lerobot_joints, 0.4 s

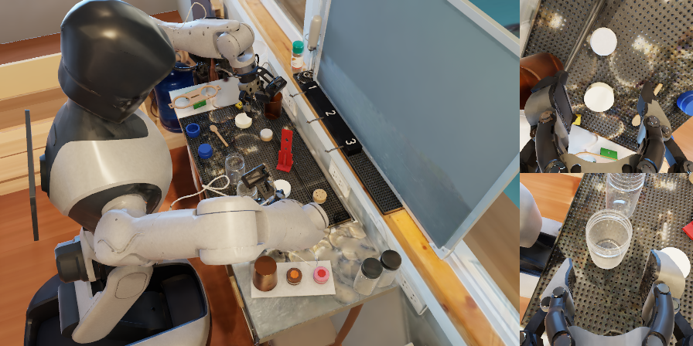R joints 56 -60 -81 -104 -35 -40 -50, 338 -107 114, -20 84 -51, 96 26 4, 73. L joints -4 -35 -16 -97 -2 -16 -82, 461 216 132, 17 -25 -95, -83 -55 0, 70. Camera 106 -749 1082, 22 58 -78, 93 -36 0
{"right_j1.pos": 56.4, "right_j2.pos": -59.5, "right_j3.pos": -80.7, "right_j4.pos": -104.3, "right_j5.pos": -35.2, "right_j6.pos": -39.8, "right_j7.pos": -50.0, "right_grip.pos": 60, "left_j1.pos": -3.7, "left_j2.pos": -34.7, "left_j3.pos": -15.7, "left_j4.pos": -96.9, "left_j5.pos": -2.1, "left_j6.pos": -16.2, "left_j7.pos": -82.3, "left_grip.pos": 58}

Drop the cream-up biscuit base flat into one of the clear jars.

{"right_j1.pos": 56.7, "right_j2.pos": -61.6, "right_j3.pos": -82.4, "right_j4.pos": -104.5, "right_j5.pos": -34.7, "right_j6.pos": -38.6, "right_j7.pos": -52.0, "right_grip.pos": 61, "left_j1.pos": -5.6, "left_j2.pos": -38.5, "left_j3.pos": -9.7, "left_j4.pos": -92.8, "left_j5.pos": -1.1, "left_j6.pos": -19.1, "left_j7.pos": -79.0, "left_grip.pos": 58}
